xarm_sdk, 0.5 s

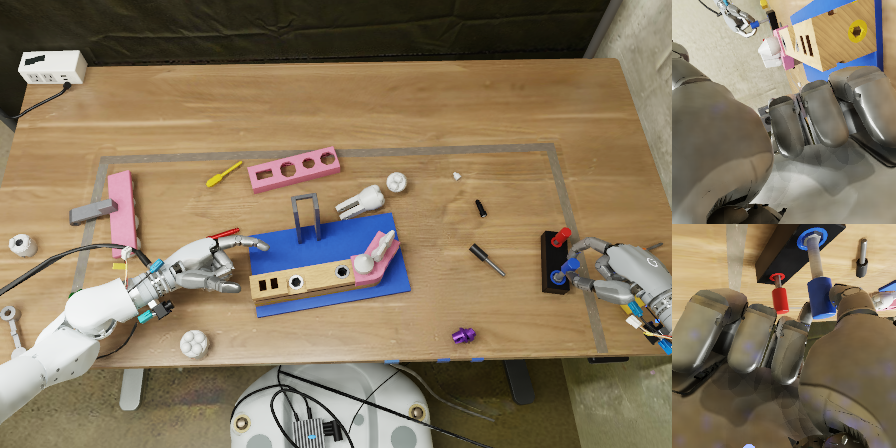R 431 -456 94, 27 52 -81, -94 33 -9, 19, tips -61 -150 225, -58 -179 227, -31 -146 129, -10 -149 126, 9 -156 117. L 436 133 130, -44 -90 -3, 80 -38 -46, 95, tips -64 112 217, -67 226 217, -20 149 122, 1 151 118, 20 157 110. Camera 107 0 1036, 42 -2 -91, -6 -100 0
right.set_servo_cartesian([431.4, -456.2, 94.0, -173.6, 35.5, -105.9])
right.set_gripper_position(171)
right.move_thumb(-60.7, -150.4, 225.4)
right.move_index(-58.2, -178.9, 226.7)
right.move_middle(-30.6, -146.3, 129.1)
right.move_ring(-9.9, -148.9, 125.7)
right.move_little(9.3, -155.6, 117.4)
left.set_servo_cartesian([436.1, 133.2, 130.1, -93.3, 62.8, 150.7])
left.set_gripper_position(850)
left.move_thumb(-64.1, 111.6, 217.3)
left.move_index(-67.4, 226.0, 216.8)
left.move_middle(-19.9, 149.5, 121.6)
left.move_ring(0.9, 151.3, 118.0)
left.move_little(20.1, 157.3, 109.8)

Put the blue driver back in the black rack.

right.set_servo_cartesian([431.8, -456.6, 83.1, -173.5, 35.6, -106.0])
right.set_gripper_position(0)
right.move_thumb(-60.8, -150.2, 225.5)
right.move_index(-58.0, -178.6, 226.6)
right.move_ring(-10.0, -148.9, 125.6)
left.set_servo_cartesian([436.4, 133.5, 130.0, -93.2, 62.7, 150.8])
